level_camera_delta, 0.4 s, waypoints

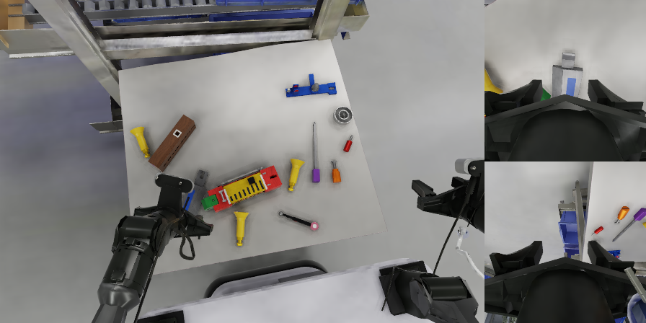R 392 601 123, -5 82 56, -100 0 -8, 69. L -127 702 71, 10 97 23, -97 5 23, 59. Camera 750, 1 96 27, 100 -1 0

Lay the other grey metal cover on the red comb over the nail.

R500500500500500500501 L500534509503508504501
